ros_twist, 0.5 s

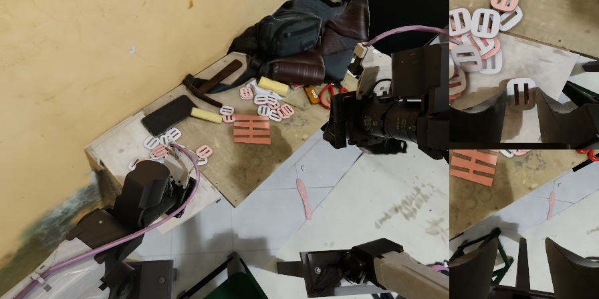R 268 -219 200, 62 10 -78, 18 -98 1, 61. L 199 137 41, 60 -41 -69, -56 -83 1, 37. Camera 25 56 619, 44 -5 -89, -5 -100 3

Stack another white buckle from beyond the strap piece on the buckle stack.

right_twist: {linear: {x: 0.000, y: 0.000, z: 0.000}, angular: {x: 0.00, y: 0.00, z: 0.00}}
right_gripper: {position: 0.061}
left_twist: {linear: {x: -0.002, y: -0.002, z: -0.004}, angular: {x: 0.02, y: 0.00, z: -0.05}}
left_gripper: {position: 0.000}
